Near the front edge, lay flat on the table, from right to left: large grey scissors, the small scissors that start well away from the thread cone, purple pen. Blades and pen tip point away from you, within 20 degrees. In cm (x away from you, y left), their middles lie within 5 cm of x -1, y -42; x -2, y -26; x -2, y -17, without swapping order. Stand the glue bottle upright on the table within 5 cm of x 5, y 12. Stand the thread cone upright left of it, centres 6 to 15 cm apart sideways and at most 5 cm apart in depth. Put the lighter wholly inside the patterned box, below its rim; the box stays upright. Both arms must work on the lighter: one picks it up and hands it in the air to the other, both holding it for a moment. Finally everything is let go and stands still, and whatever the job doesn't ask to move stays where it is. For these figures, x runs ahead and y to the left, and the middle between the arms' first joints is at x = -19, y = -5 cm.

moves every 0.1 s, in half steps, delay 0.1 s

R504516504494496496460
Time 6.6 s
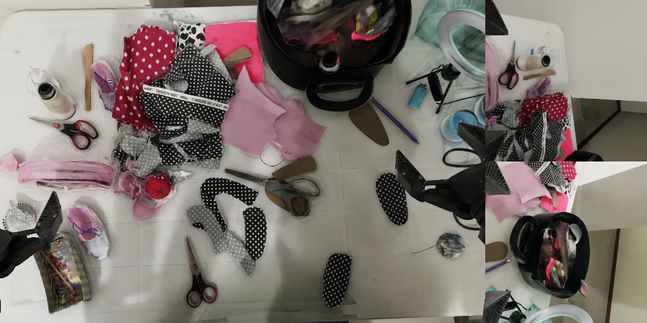C579 R573694299465555576591502540108e587684177 L413694280511556582599504485108e434687161

R507532509487494491460
R515558515475486482460
R518574524468482475460
R528592530458478470460
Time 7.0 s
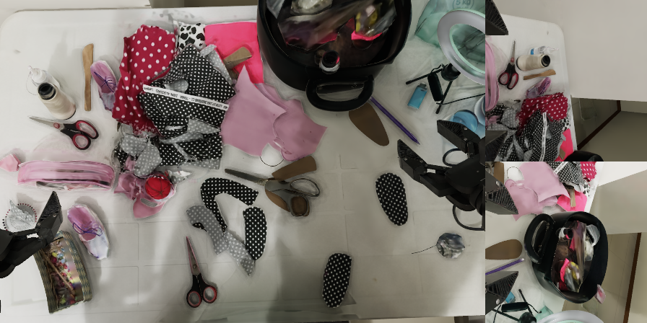C579 R575703301466568566589500546067e597682186 L413694280511556582599504485108e434687161

R525602532454474468460
R531606537453472464471
R529612537453472464485
R526602546462478471494
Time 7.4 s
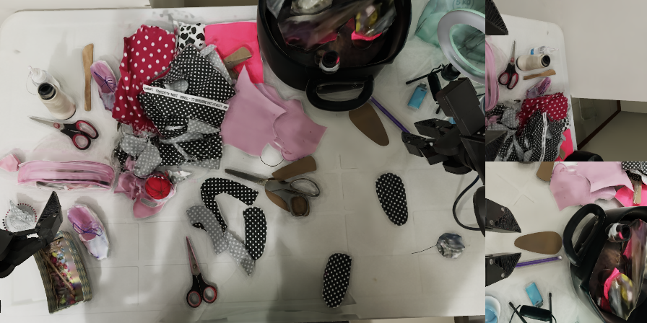C579 R581728308478593529577499563023e614670214 L413694280511556582599504485108e434687161

R518594554472484478500
R506568549485492487500
R500544544495496494500
R496520524
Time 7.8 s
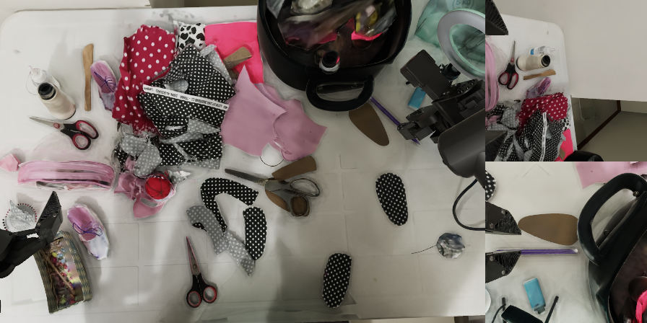C579 R584742317486598516573500569021e613664232 L413694280511556582599504485108e434687161

R497508508
hold
hold
hold
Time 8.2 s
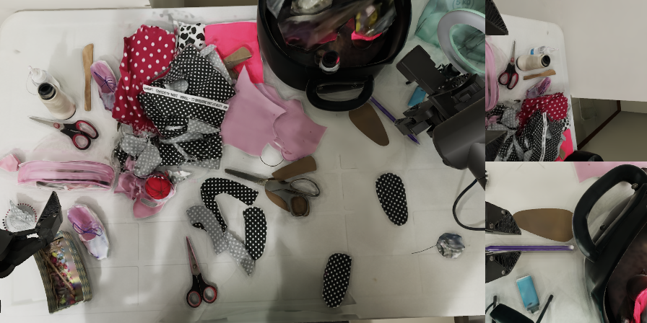C579 R583743318486598516572500569021e611664234 L413694280511556582599504485108e434687161

hold
R498504500
R500510502
R500514500
R500514500
R500514500
R502514500
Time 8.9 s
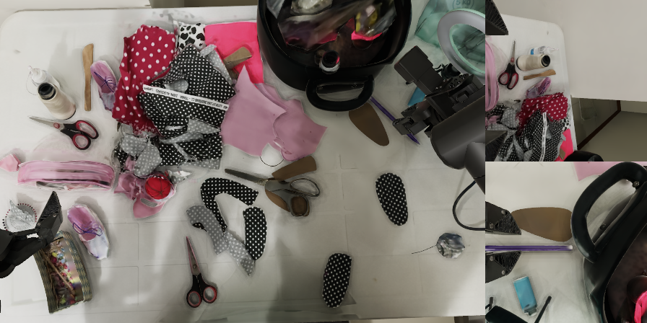C579 R583746318485598516572500569021e610665234 L413694280511556582599504485108e434687161

R502514498
R502516498
R500516498
R500516498
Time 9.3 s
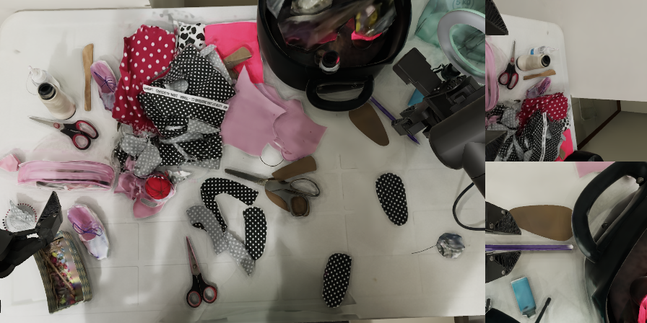C579 R583748319486598516572500569021e609666234 L413694280511556582599504485108e434687161

R500516500
R502514498
R502514498
R502514500
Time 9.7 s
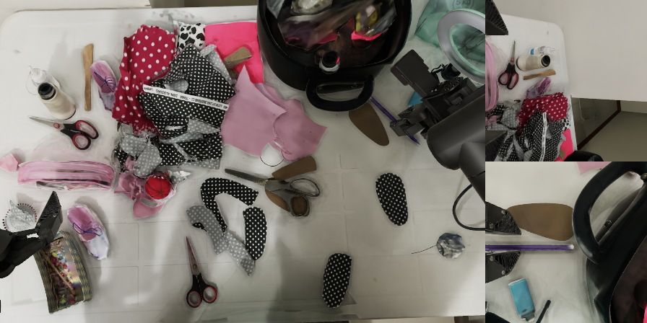C579 R583751319486598516572500569021e608667234 L413694280511556582599504485108e434687161

R500516498
R500514498
R500516498
R502516498
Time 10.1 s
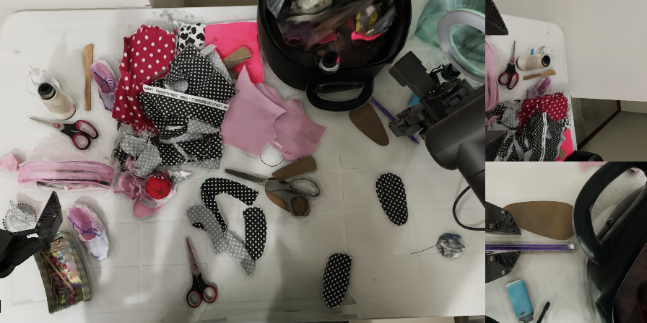C579 R583753319486598516572500569021e607668234 L413694280511556582599504485108e434687161

R502516498
R502514498
R500510498
R500508498
